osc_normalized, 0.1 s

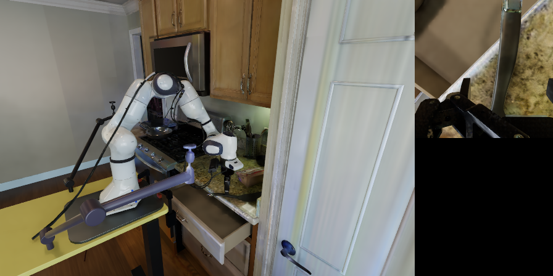R 477 -247 40, 0 0 -100, 70 71 0, 87. Camera -232 -983 725, 57 74 -34, 79 -61 0

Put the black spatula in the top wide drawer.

[-0.014, 0.009, -0.053, 0.001, 0.000, -0.017, -0.08]
